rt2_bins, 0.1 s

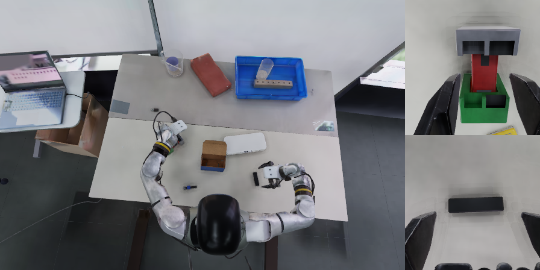R 205 -231 38, -8 58 -81, 99 13 -1, 79. L 357 186 67, 9 -10 -99, -75 -66 0, 44. Camera 43 50 1084, 32 0 -95, 3 -100 1

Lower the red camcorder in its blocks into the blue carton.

0 128 131 122 130 129 126 4 128 128 126 128 128 128 116
